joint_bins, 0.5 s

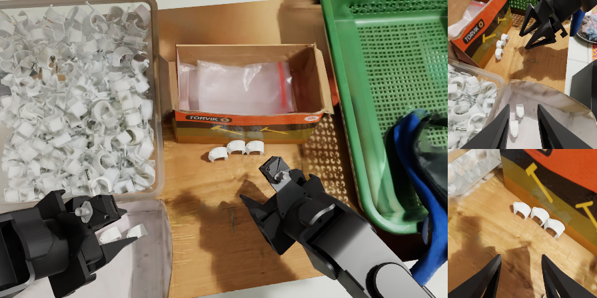R joints -28 22 44 -84 -33 1 45, 510 -72 41, 59 43 -69, 60 -80 2, 46. L joints 29 -26 -22 85 52 -52 -64, 456 116 136, 24 -71 -67, -95 -32 0, 32. Camera 373 56 709, 29 -12 -95, -10 -99 9

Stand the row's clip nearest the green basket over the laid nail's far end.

141 100 118 125 173 52 142 117 128 128 128 128 128 128 128 84
